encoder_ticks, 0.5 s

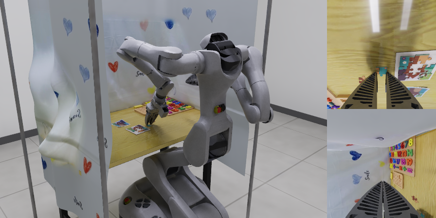R joints -129 18 10 -168 97 -19 -55, 427 -255 257, 93 -1 -37, -37 3 -93, 0. L joints -18 12 134 -114 25 25 -54, 513 -12 18, 50 -2 -87, 4 100 0, 23. Camera -1018 1156 810, 72 -60 -34, -64 -77 0
582,2256,2161,132,3147,1837,1424,0,1847,2190,3574,751,2335,2328,1437,23

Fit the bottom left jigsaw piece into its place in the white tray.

582,2256,2161,132,3147,1837,1424,0,1818,2205,3562,728,2322,2316,1428,19
